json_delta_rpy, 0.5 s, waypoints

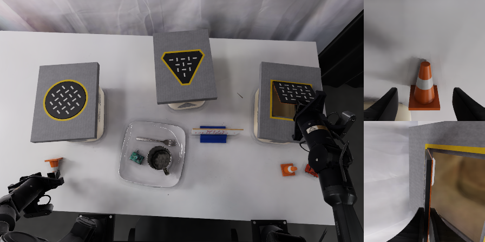R 405 -340 224, 83 -7 -55, -55 5 -84, 5. L 171 477 56, 47 9 -88, -17 99 1, 58. Camera 148 3 859, 29 2 -96, 4 -100 -1

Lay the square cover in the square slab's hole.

{"right": {"position": {"x": 2.7, "y": -0.3, "z": -3.5}, "rotation": {"roll": 0.1, "pitch": -0.6, "yaw": -0.4}, "grip": 0.00}, "left": {"position": {"x": -0.1, "y": 0.0, "z": 0.0}, "grip": 0.57}}
